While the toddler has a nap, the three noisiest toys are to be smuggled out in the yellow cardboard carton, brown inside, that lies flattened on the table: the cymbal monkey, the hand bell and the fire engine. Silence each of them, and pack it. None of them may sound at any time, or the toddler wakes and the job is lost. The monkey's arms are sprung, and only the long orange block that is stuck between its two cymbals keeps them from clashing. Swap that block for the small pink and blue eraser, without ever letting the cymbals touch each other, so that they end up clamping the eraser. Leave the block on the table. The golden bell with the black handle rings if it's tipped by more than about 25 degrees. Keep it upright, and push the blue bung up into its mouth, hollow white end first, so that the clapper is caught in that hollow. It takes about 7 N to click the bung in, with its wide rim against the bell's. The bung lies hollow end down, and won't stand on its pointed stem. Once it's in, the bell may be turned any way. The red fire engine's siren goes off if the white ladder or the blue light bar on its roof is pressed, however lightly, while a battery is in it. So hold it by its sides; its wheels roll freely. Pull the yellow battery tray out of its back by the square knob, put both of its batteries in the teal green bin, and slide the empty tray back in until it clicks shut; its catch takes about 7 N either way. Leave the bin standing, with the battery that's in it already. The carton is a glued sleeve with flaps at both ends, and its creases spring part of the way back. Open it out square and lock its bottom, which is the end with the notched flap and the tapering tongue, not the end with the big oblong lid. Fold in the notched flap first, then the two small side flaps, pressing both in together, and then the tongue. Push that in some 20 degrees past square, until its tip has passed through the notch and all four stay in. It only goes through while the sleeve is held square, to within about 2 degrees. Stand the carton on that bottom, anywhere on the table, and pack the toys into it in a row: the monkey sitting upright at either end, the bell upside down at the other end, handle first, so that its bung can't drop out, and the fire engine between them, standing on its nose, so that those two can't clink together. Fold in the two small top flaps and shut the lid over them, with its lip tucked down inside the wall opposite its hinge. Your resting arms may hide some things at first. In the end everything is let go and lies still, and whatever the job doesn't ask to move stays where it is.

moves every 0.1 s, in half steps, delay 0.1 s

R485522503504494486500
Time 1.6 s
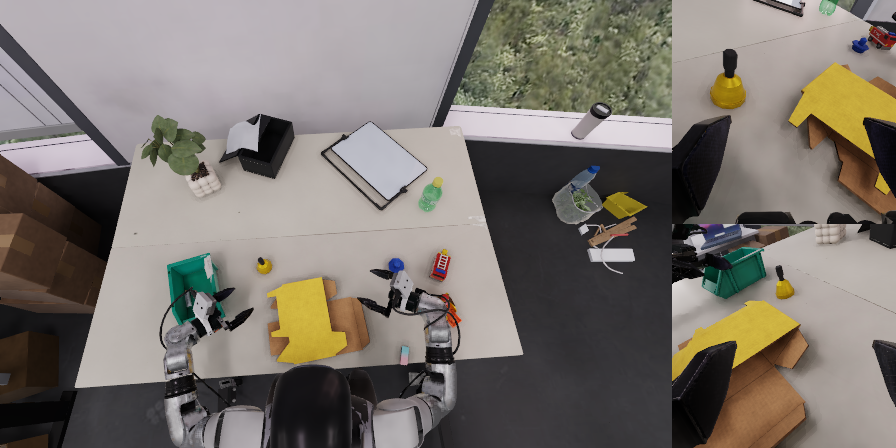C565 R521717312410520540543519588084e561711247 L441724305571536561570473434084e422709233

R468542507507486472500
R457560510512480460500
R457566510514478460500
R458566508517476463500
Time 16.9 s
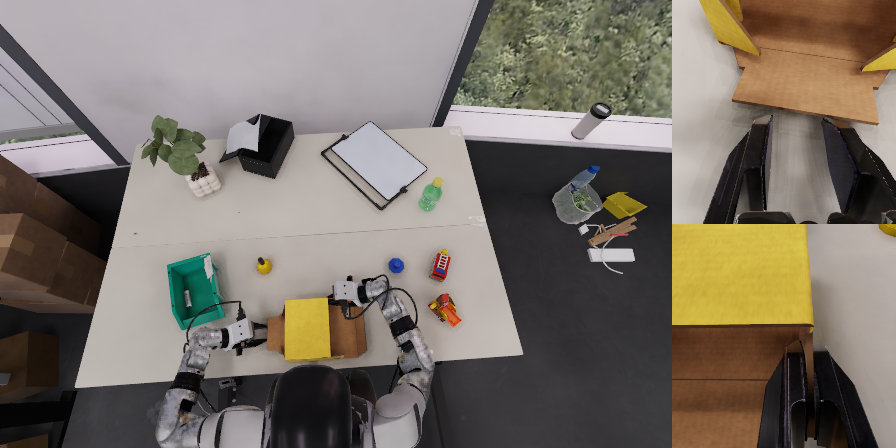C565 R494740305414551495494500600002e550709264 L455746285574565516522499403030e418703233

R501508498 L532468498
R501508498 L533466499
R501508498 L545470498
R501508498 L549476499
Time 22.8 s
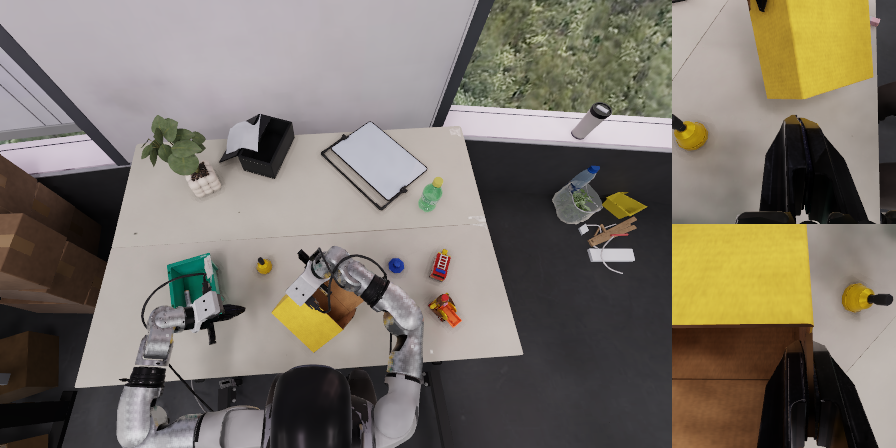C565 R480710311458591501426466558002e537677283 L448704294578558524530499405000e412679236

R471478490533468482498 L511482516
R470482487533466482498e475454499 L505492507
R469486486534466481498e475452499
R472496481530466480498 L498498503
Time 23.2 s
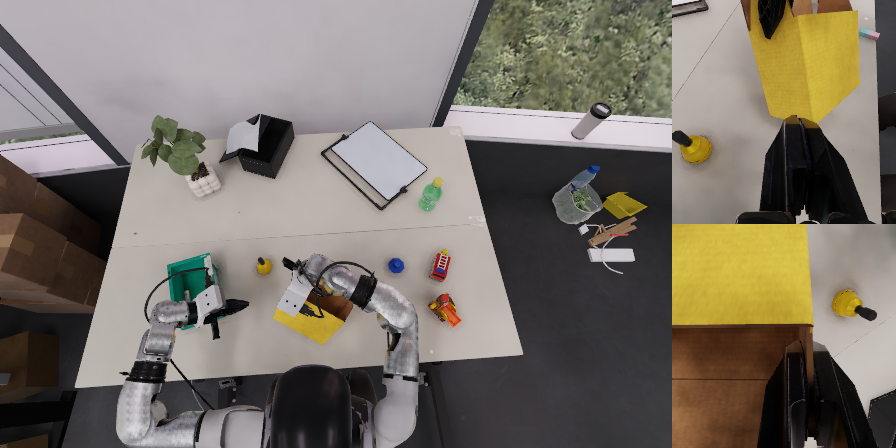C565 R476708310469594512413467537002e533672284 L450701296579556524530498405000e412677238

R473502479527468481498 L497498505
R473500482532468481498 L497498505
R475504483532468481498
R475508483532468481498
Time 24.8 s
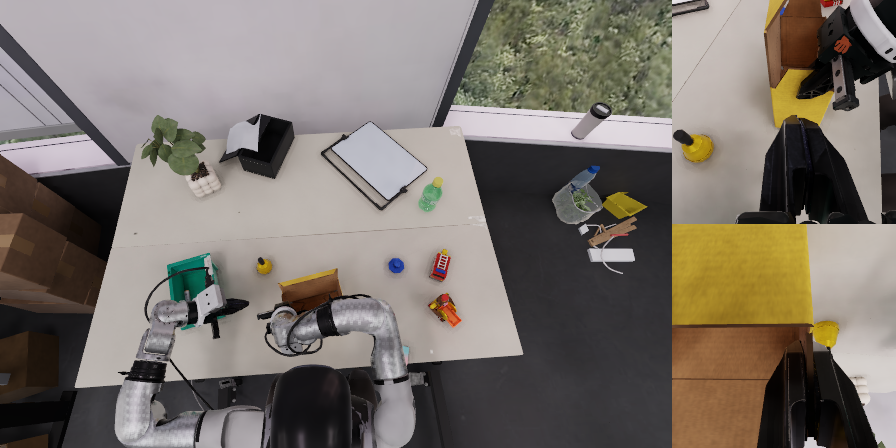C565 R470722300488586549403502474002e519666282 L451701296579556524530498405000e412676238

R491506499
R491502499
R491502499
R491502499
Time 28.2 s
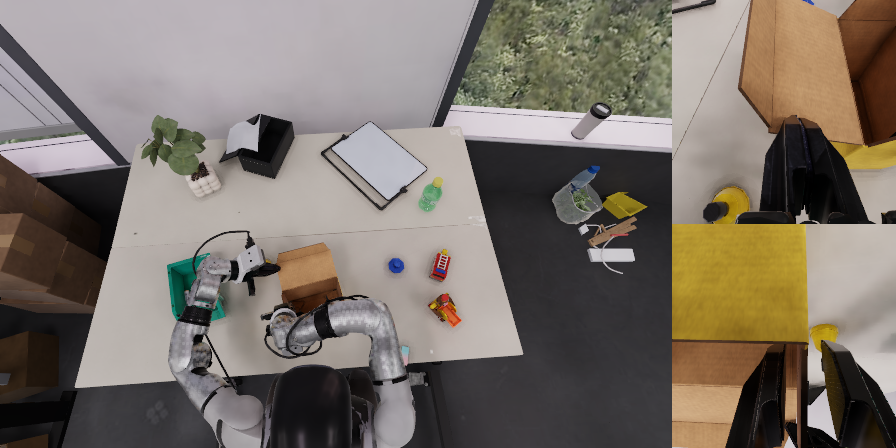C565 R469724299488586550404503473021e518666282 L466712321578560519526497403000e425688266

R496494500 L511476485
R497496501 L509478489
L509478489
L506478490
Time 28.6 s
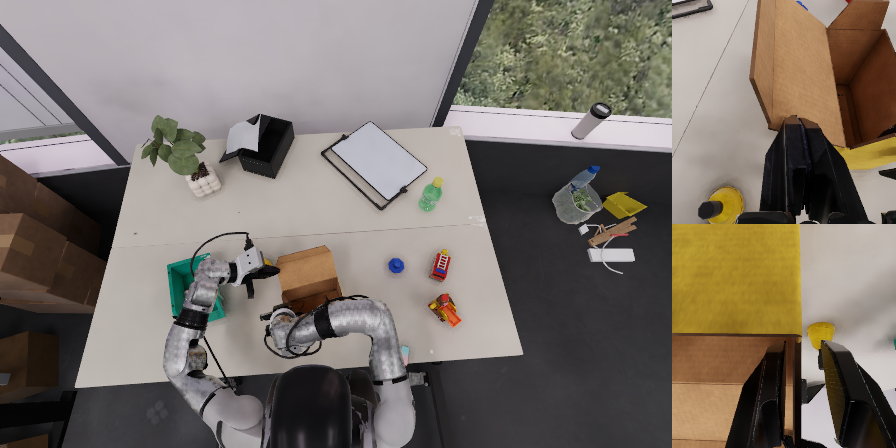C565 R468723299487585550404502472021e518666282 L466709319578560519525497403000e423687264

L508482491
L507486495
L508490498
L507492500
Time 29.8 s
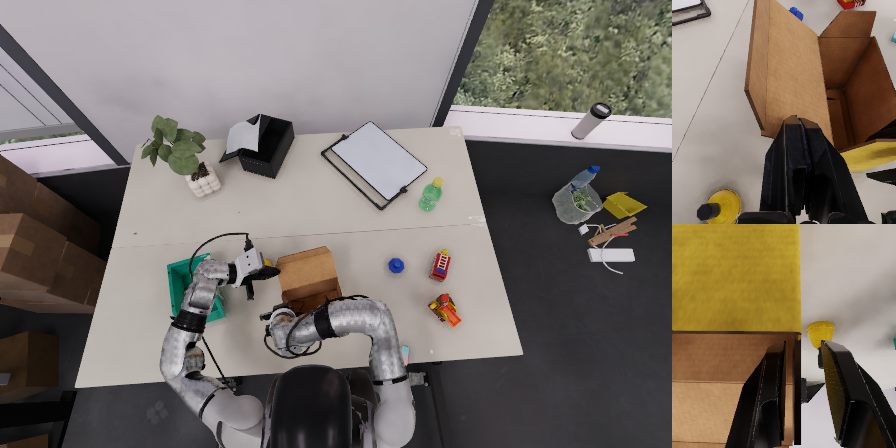C565 R468723299487585551404502472021e518665282 L467707317578560518525498403000e422686263

R506466478
R511430458
R522414446
R529420443493500500500
R549448471485500505523e563454488
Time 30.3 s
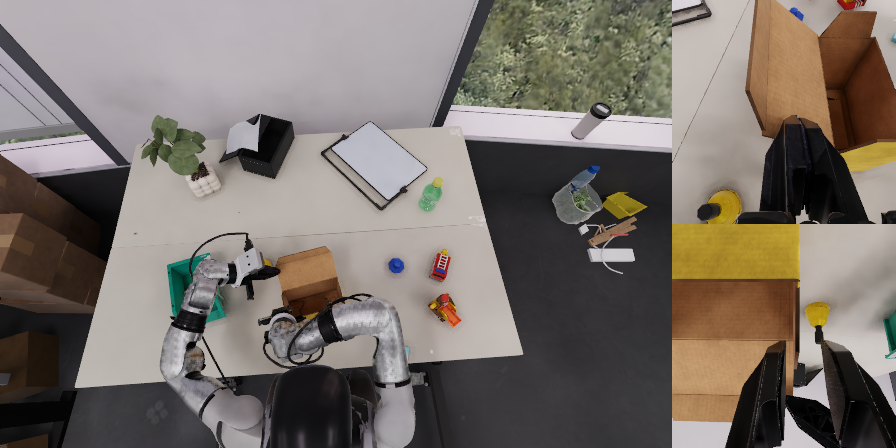C565 R470711295486584553404502472021e522659281 L467707317578560518525498403000e422686263

R565472496481500512523e592470489
R567492509480498511512
R568504507482500508500
R569508508481500505500
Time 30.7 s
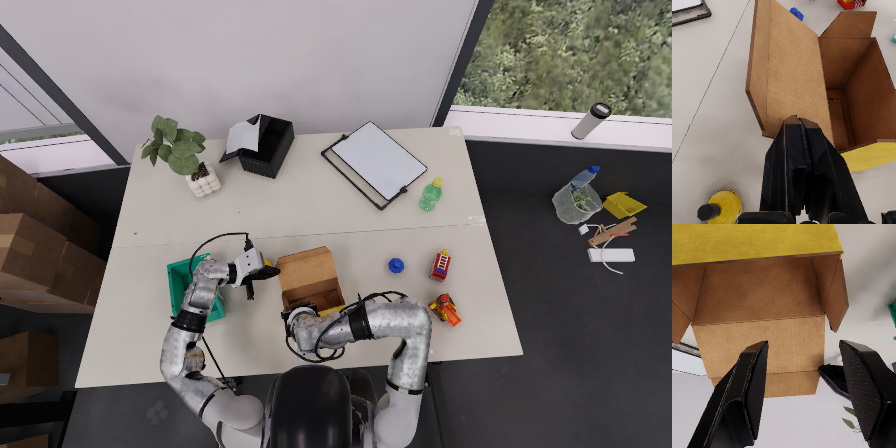C565 R481704295480586547404492474043e536654278 L467707317578560518525498403000e422686263

R575504514482504508500
R548506505485500505500
R545508503486502504500
R558508508485508503500
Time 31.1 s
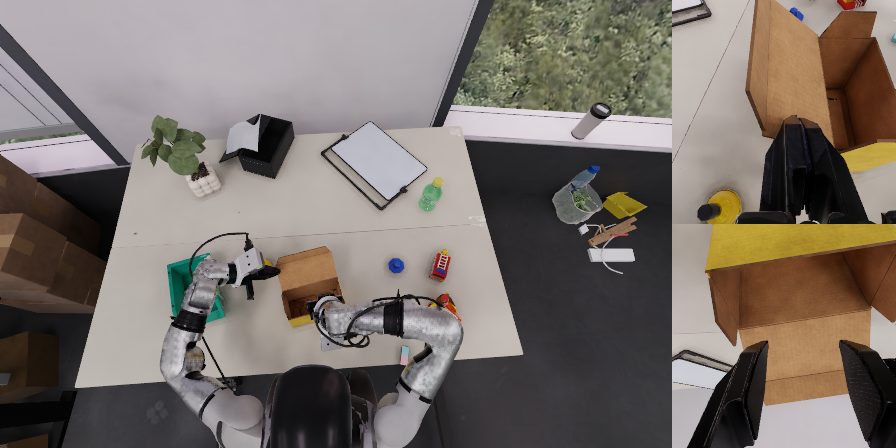C565 R493703299478588542404486477043e550656274 L467707317578560518525498403000e422686263

R577506515482514503500
R551508504485508503500
R552512503485508503500
R561516503483512502500
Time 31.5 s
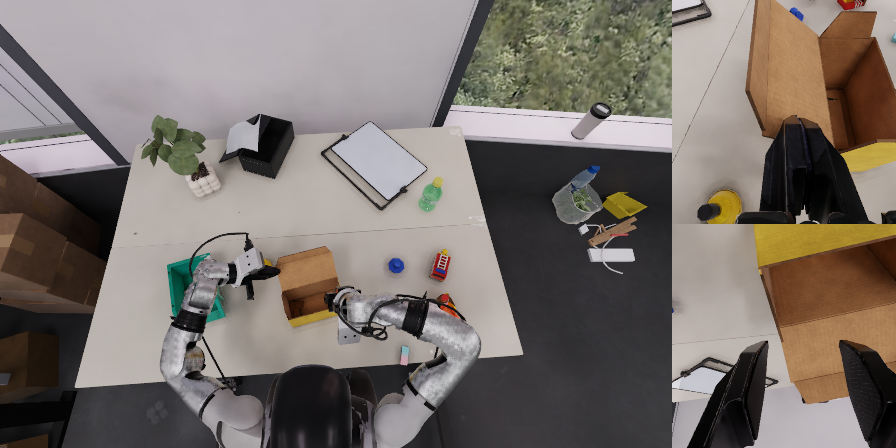C565 R504703301478590538403483484043e558657269 L467707317578560518525498403000e422686263

R578518509479518500500
R550516501484510500500
R552518503484514500500
R560520500481516501500
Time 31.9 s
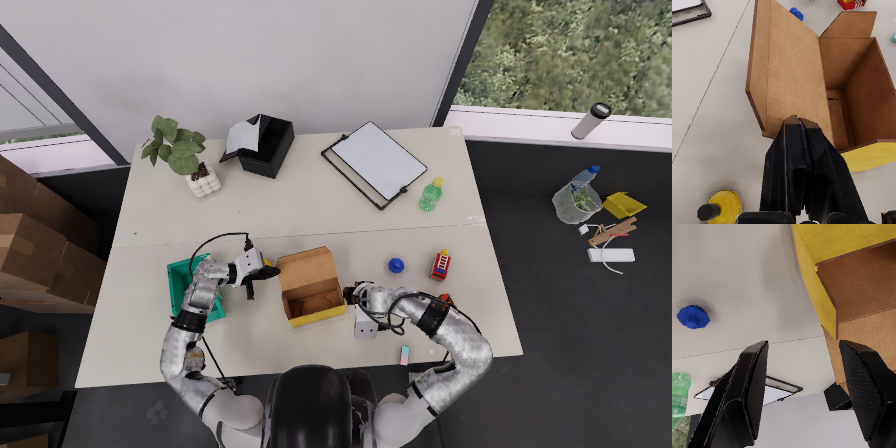C565 R515705304482592534402483494043e562658265 L467707317578560518525498403000e422686263

R578522506478522501500
R551518500483514502500
R552520498484516500500
R559522498482520499500
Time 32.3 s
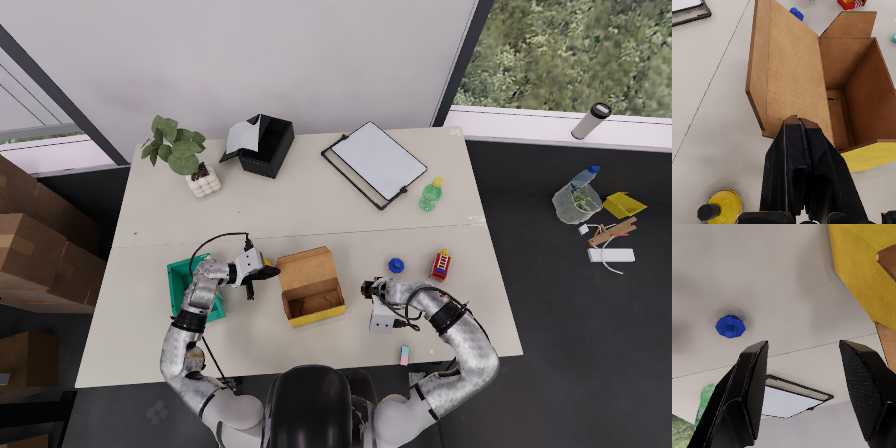C565 R526707305486595529402483506043e565660262 L467707317578560518525498403000e422686263

R578524502479526500500
R551520500484516500500e508518498
R553520496486518501500e509518496
R558516497488522500500
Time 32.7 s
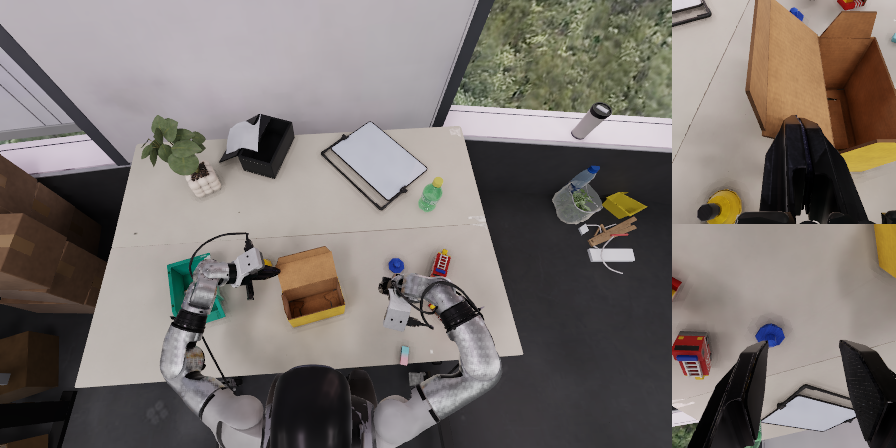C565 R538711306491597522403487520043e567661261 L467707317578560518525498403000e422686263

R569512501488526500500
R573518498487528499500
R577522494485532498500
R568520491488528497500
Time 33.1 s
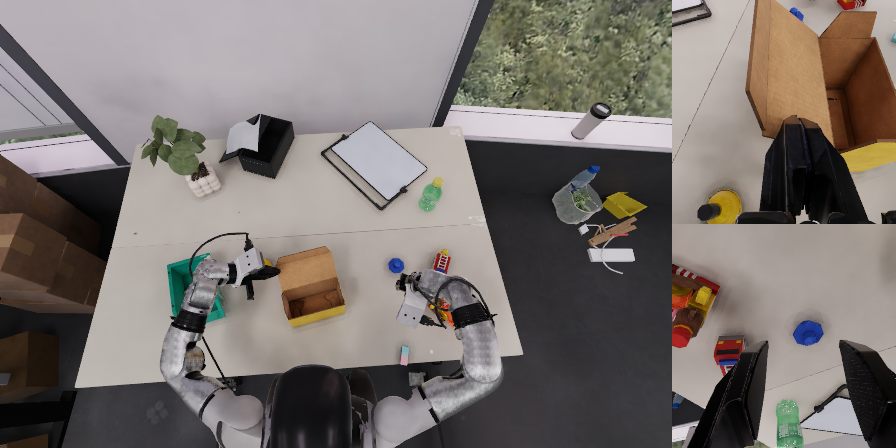C565 R550713307496598518407490535043e568663260 L467707317578560518525498403000e422686263

R566518490488530497500
R562516490489528496500
R555514488490528497500
R536512491494518499500
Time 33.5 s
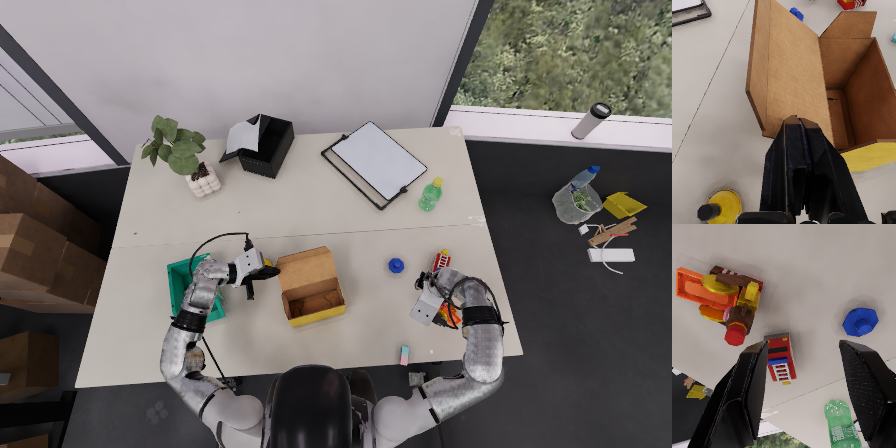C565 R562715306503599513414496551043e568664259 L467707317578560518525498403000e422686263

R528510491493516500500
R527510490494514499500
R525510489494514499500
R519510491493512500500
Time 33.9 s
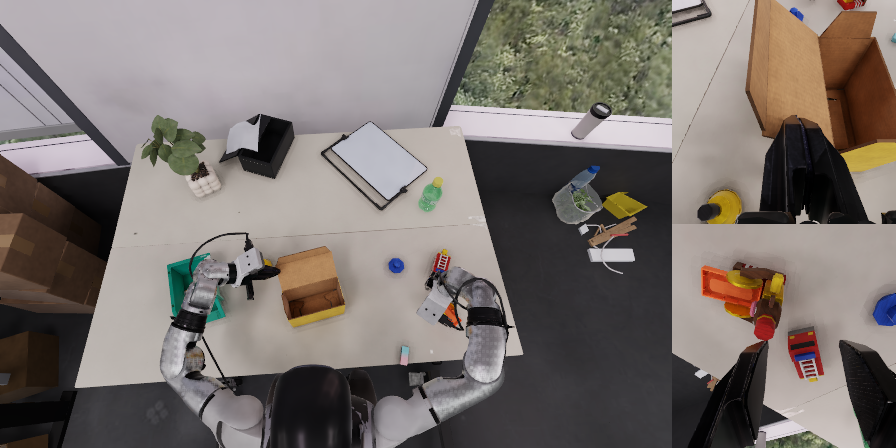C565 R568716305506599511419499559043e569665259 L467707317578560518525498403000e422686263

R518510492494512499500
R517508491495512501500
R512508491495510501500
R515508490495510501500
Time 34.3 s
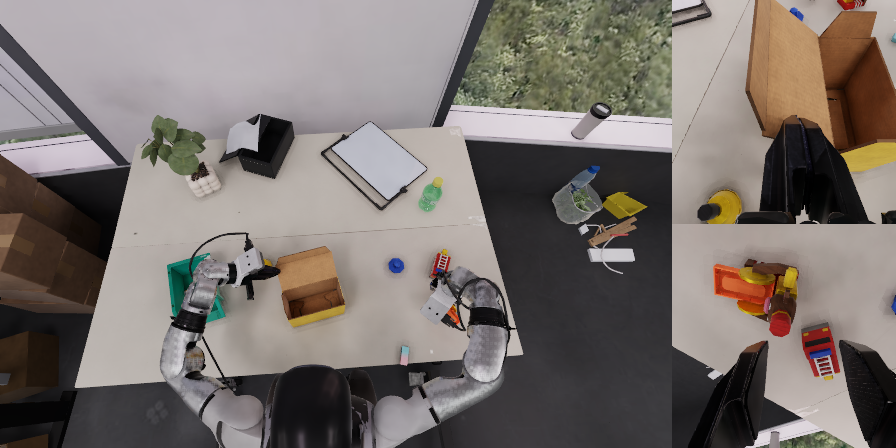C565 R572716305509599509423501564043e569665259 L467707317578560518525498403000e422686263

R511508493495506501500
R503508495
R499508495
R496508495
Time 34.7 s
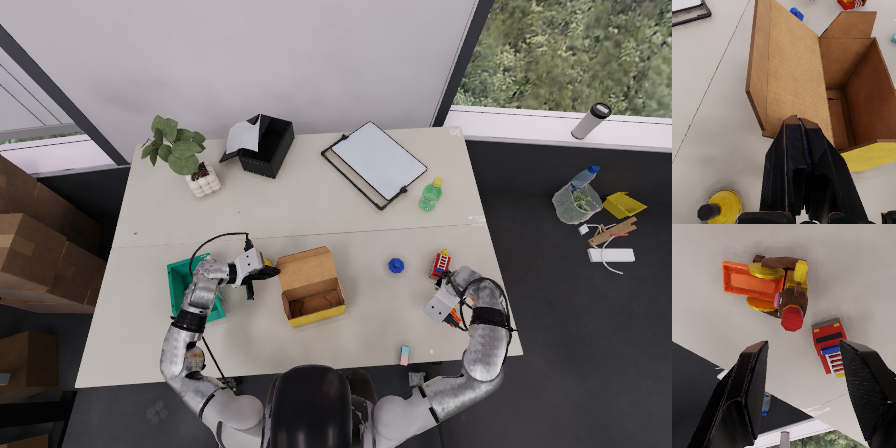C565 R574717304510599508425502567043e569665259 L467707317578560518525498403000e422686263

R496508495
R496508495
R494508494
R496504495
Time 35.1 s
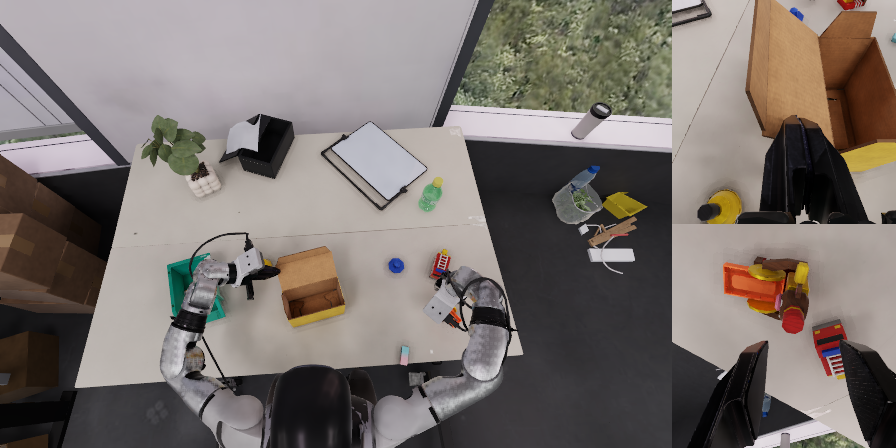C565 R574717304510599508426502567043e569665259 L467707317578560518525498403000e422686263

R497502498
hold
hold
hold
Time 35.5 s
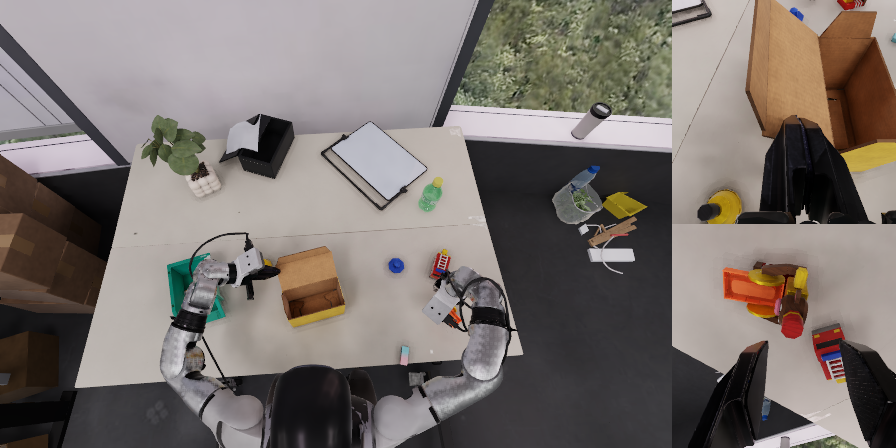C565 R573717304509599507426502567043e569666260 L467707317578560518525498403000e422686263

R511516502500502500500
R517528503
R520532505501502498500
R519520504
R512516503
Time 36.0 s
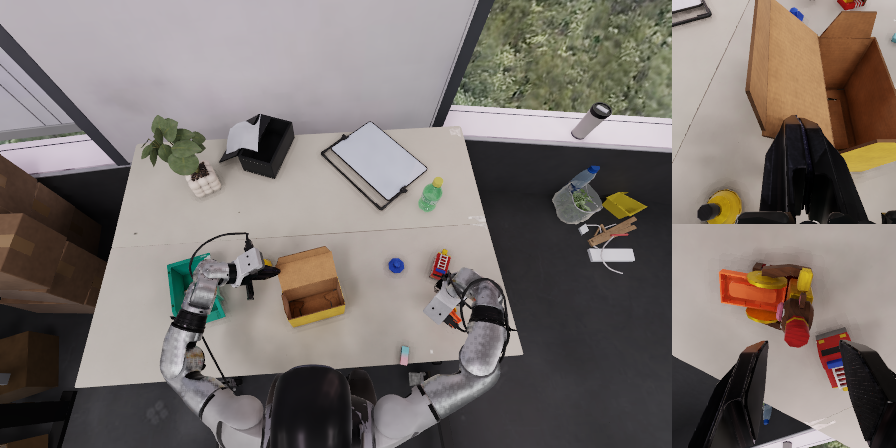C565 R575722304508599506426502568043e568667261 L467707317578560518525498403000e422686263

R509518501
R507520500
R506518501
R507516504
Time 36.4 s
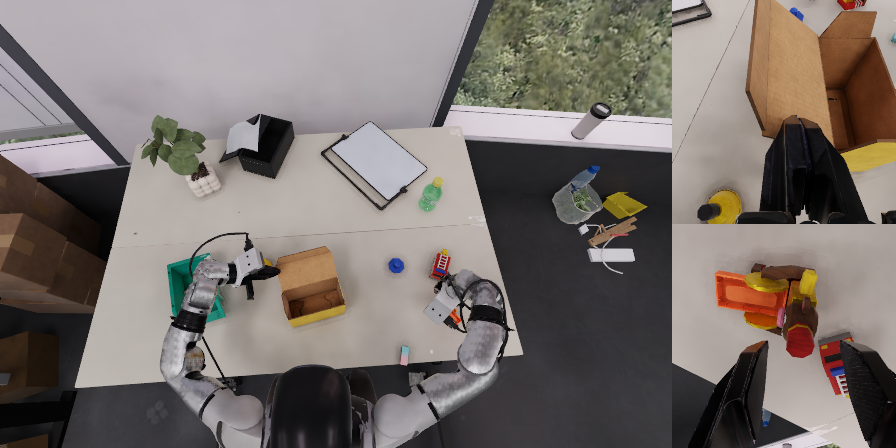C565 R575725304507600506426501567043e568668262 L467707317578560518525498403000e422686263

R506512501
R507510500
R507510500
R507506500499500497460
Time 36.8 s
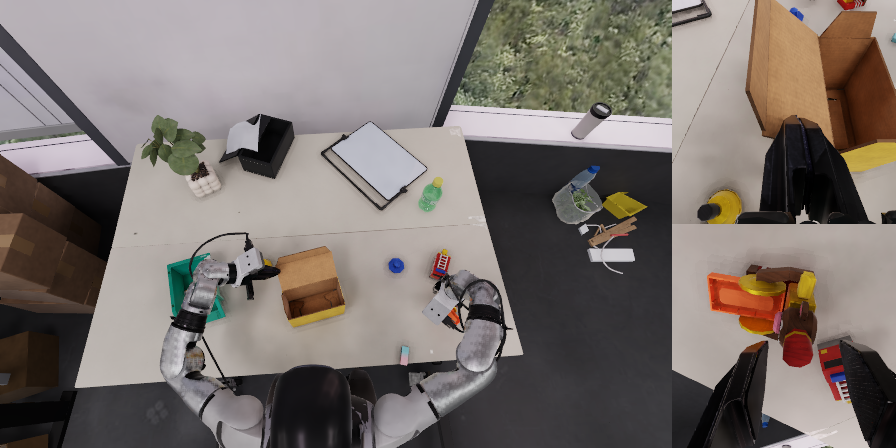C565 R575727304507600507426501567043e568669262 L467707317578560518525498403000e422686263

R506504501499500497460
R505500499499500497471
R505500499501500498483
R504500498501500498483
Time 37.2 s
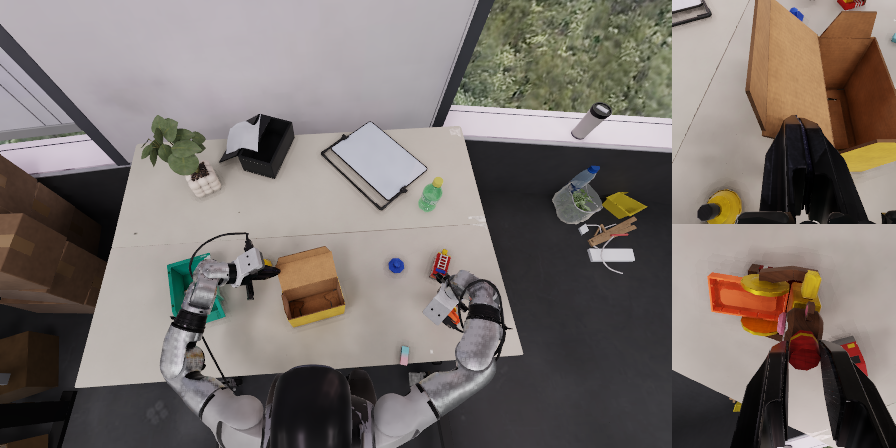C565 R576728305508599506426501568018e568670262 L467707317578560518525498403000e422686263

R503500499501500498483
R503500499
hold
hold
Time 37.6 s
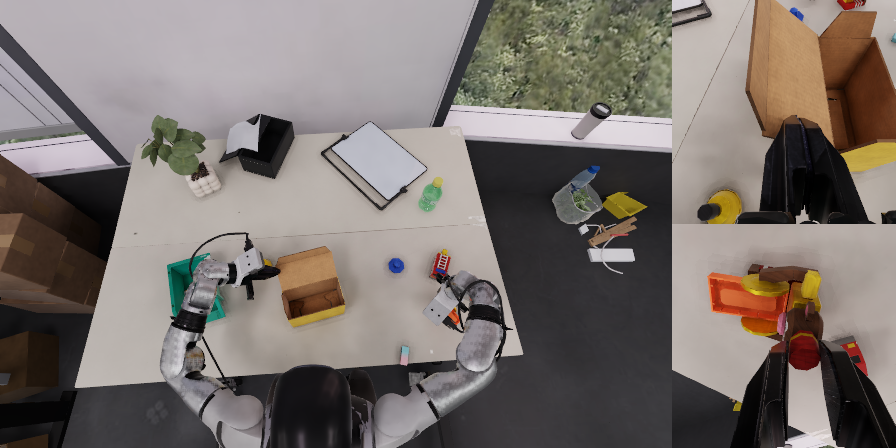C565 R576728304508599507426501568018e568670262 L467707317578560518525498403000e422686263

hold
R495492501498514499490
R488482505498526499490
R482480503500538500490
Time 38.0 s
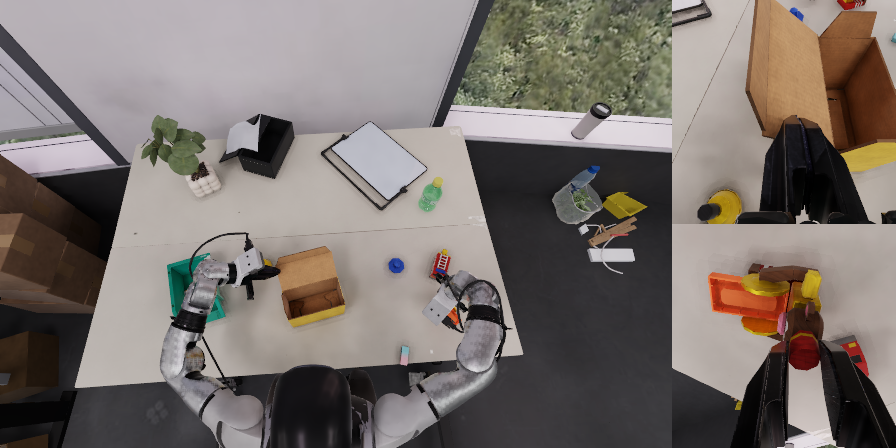C565 R576728304510599505429503570018e568669262 L467707317578560518525498403000e422686263

R476480509505544503490
R472482512505546503490
R471486513505546503490
R474486513505548503490
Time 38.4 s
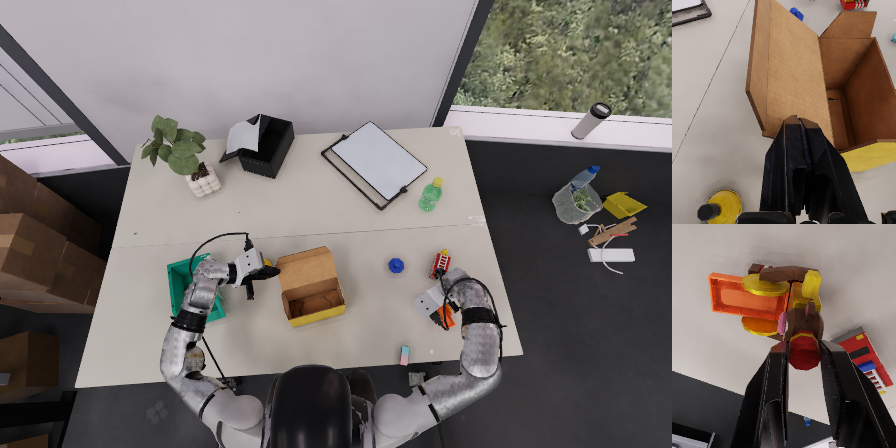C565 R573726304512599502448504585018e569668260 L467707317578560518525498403000e422686263

R475486511505548503490
R475486511502548504490
R474488513502546504490
R471490513505546503490
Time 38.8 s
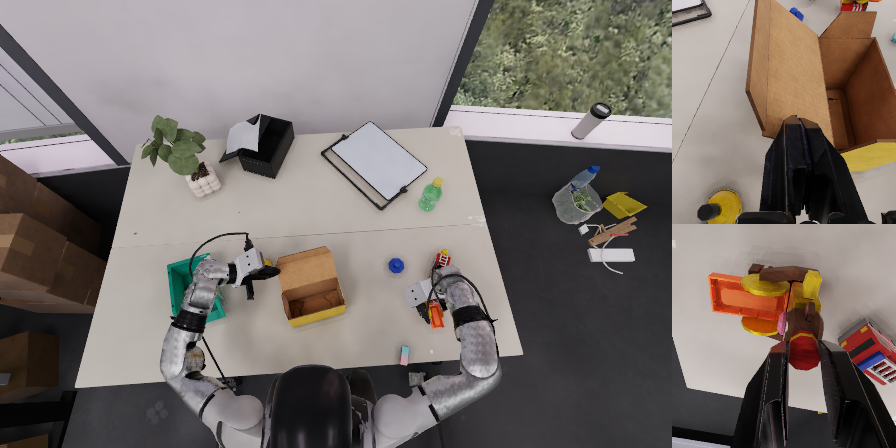C565 R570726305513599499473504596018e569667260 L467707317578560518525498403000e422686263

R474488513505548503490
R472488512505546503490
R471488513505546503490
R471488513505546503490
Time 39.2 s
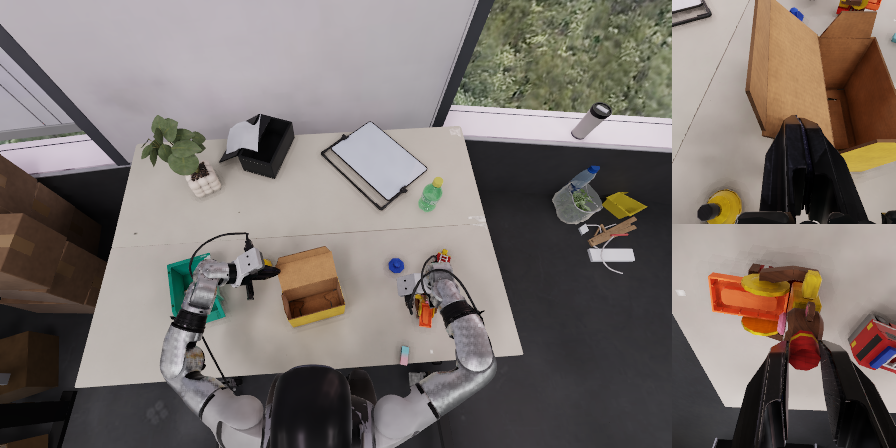C565 R566726306513599496500504600018e567668263 L467707317578560518525498403000e422686263

R473488514505548503490
R471490513505546503490
R471490513505546503490
R473490514506546501490
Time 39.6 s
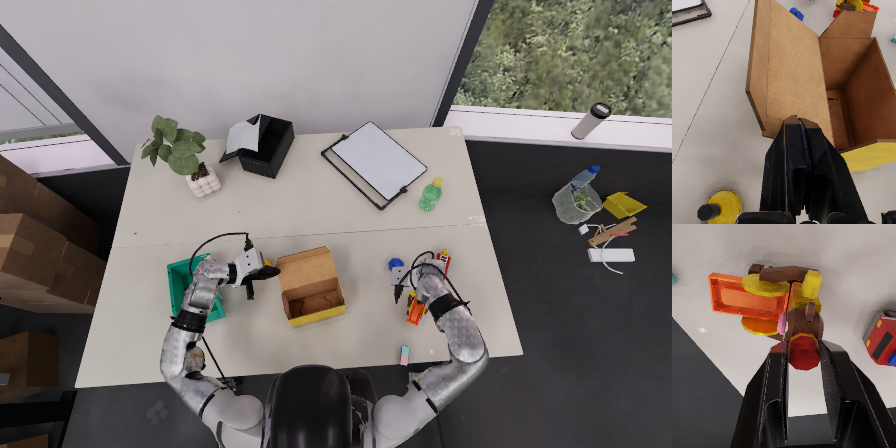C565 R562726307513599492527504596018e564668267 L467707317578560518525498403000e422686263

R475488515506548501490e473490526
R475490515506548501490e471490525
R480494511505544503490
R490498506502532501490
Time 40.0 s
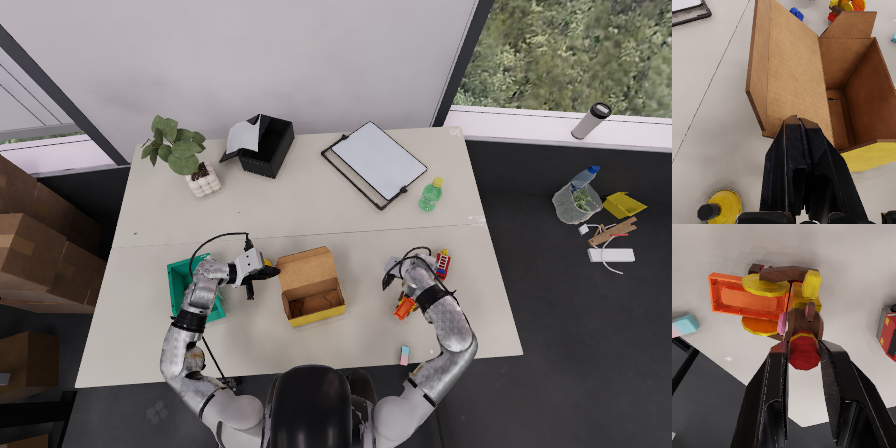C565 R557726308510599490551503586018e559668272 L467707317578560518525498403000e422686263

R490498508503524502490
R487498511505518503490
R483502509505518503490
R482502510505518503490
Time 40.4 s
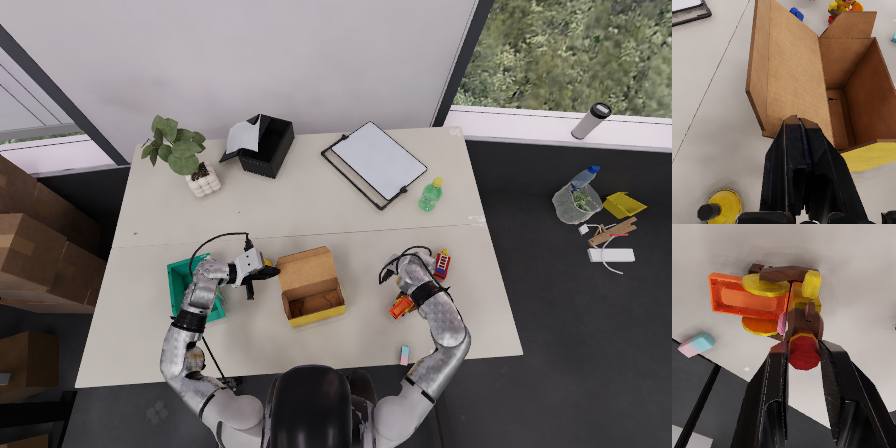C565 R556728308509599488564503577018e557669274 L467707317578560518525498403000e422686263

R487500511504512500490
R489500507
R493500505
R493500505
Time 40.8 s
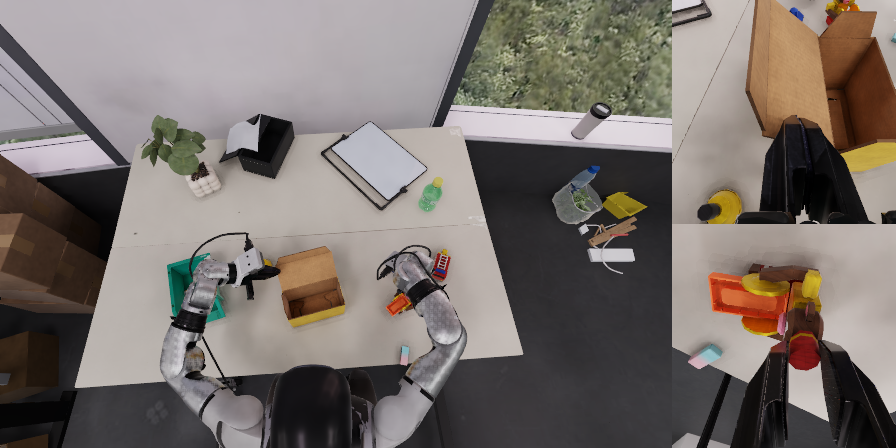C565 R555728309509599489570501571018e556670275 L467707317578560518525498403000e422686263

R493500505
R493500505
R493500505
R494500503
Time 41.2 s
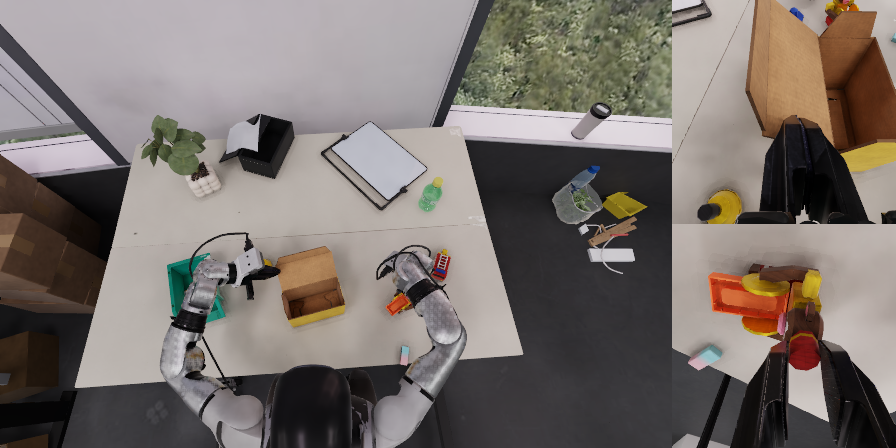C565 R555728309509599490570501571018e556670275 L467707317578560518525498403000e422686263

R496500502
hold
hold
hold
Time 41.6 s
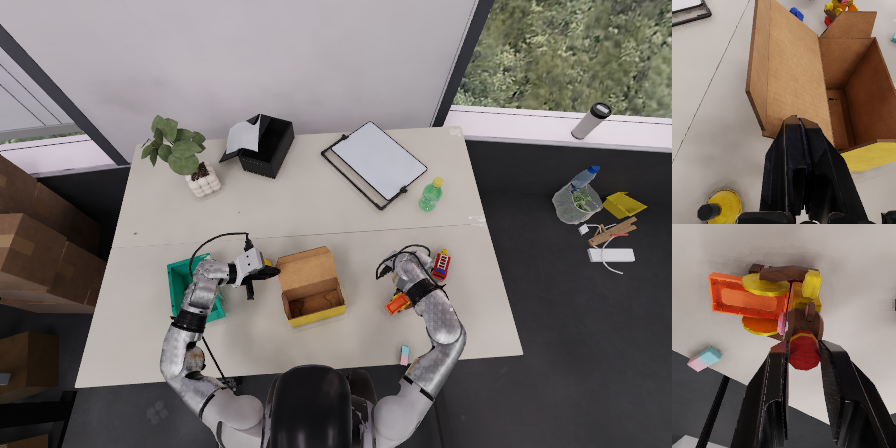C565 R555728310509599490570501572018e555670275 L467707317578560518525498403000e422686263

hold
R498500499499500502519
R498500499499500502519
R501498498500500500515
R508498498
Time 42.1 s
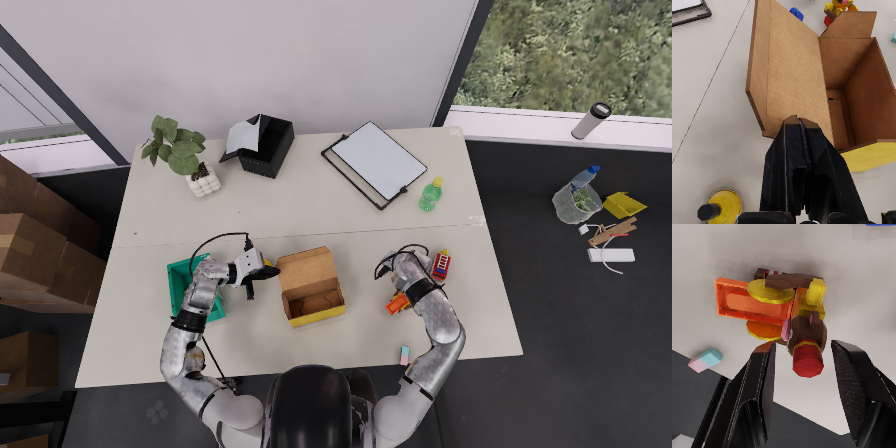C565 R553728310508599490568502574034e555670276 L467707317578560518525498403000e422686263

R505498499
R504498500
hold
R501472498500498500509
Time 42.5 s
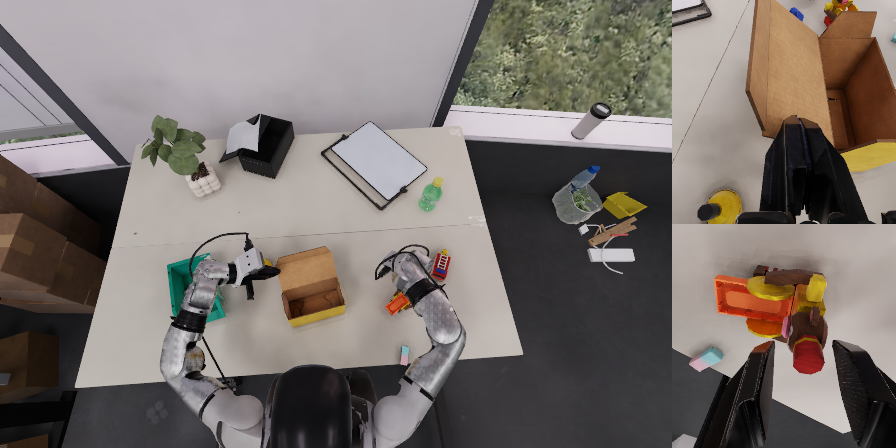C565 R554728309508599490569502573035e556669275 L467707317578560518525498403000e422686263

R499444497501496498509
R497448489503484495505
R495470481503472490500
R490490473503462490500
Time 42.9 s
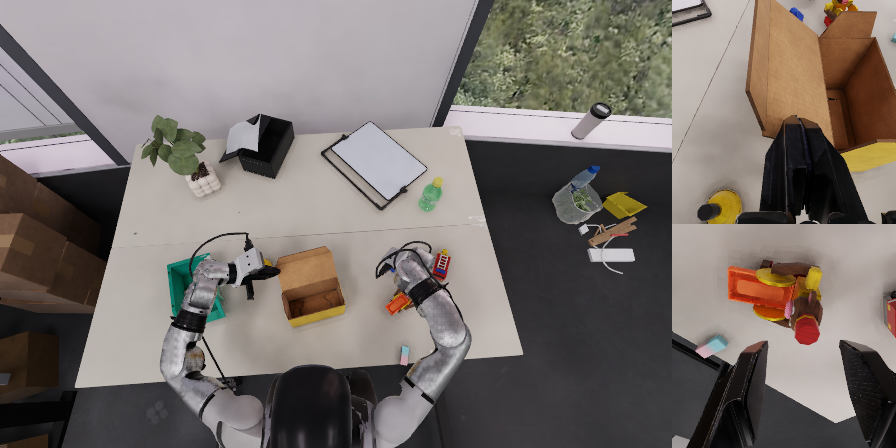C565 R553720309508599492565501576043e557665273 L467707317578560518525498403000e422686263

R486494476506456490500
R482498476506452490500
R480498479506452490500
R478500478505452491500
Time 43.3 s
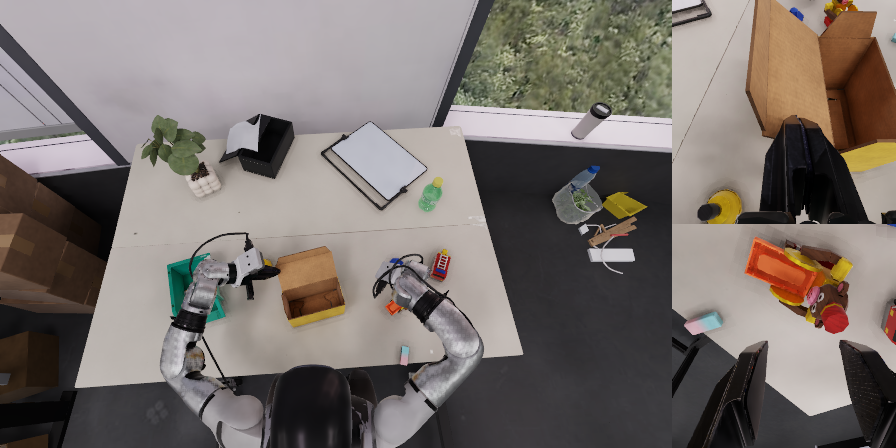C565 R551719303515599496545497589043e561663269 L467707317578560518525498403000e422686263

R481504477503452490500
R485508475501454491500
R485512475498452492500
R486516476495452493500
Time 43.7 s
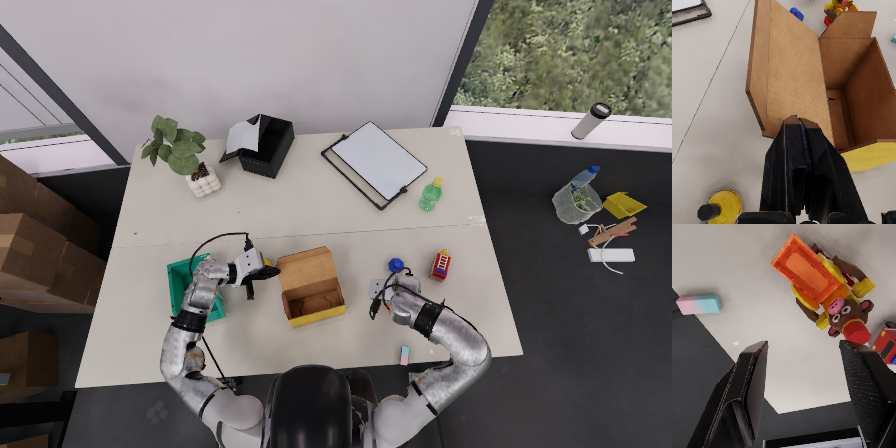C565 R548720299519598502519495598043e563662266 L467707317578560518525498403000e422686263

R487520474493452491500
R489522475492454493500
R490524473491454495500
R492524474489454496500
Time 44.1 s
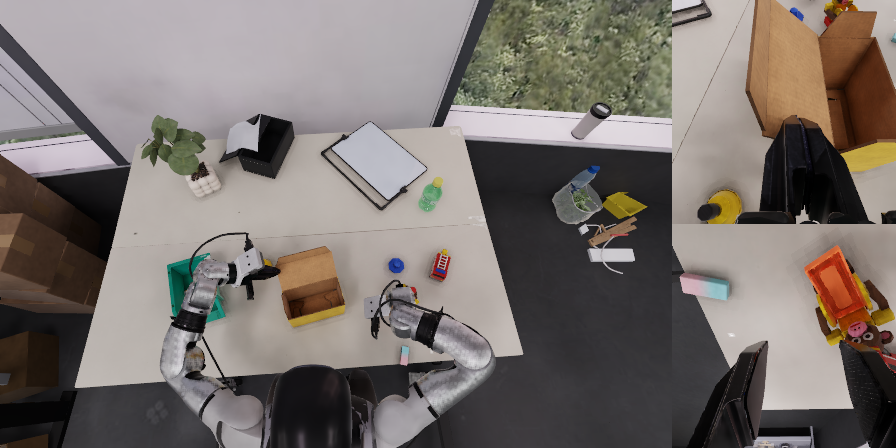C565 R547723294521598503492499600043e564661264 L467707317578560518525498403000e422686263

R492526474486454496500
R494528471483454497500
R495528469483454497500
R496528467483454497500
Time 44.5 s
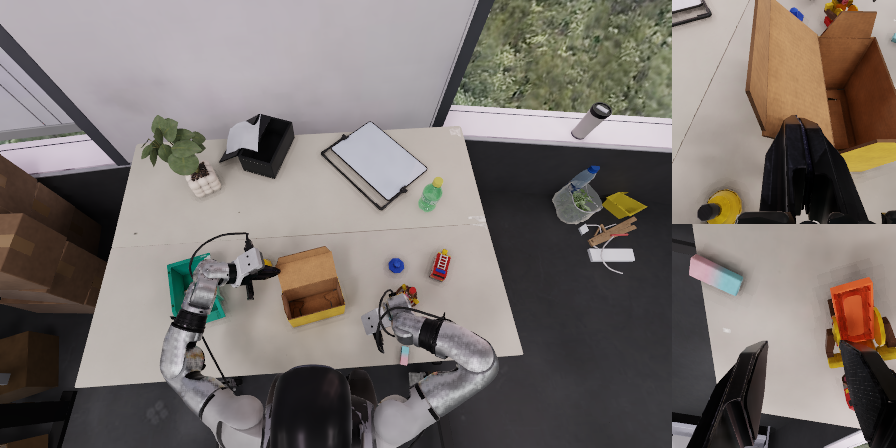C565 R545727290521598502467506594043e566662263 L467707317578560518525498403000e422686263

R496528467482456499500
R499526467481456501500
R500526465481456501500
R501524463482454503500
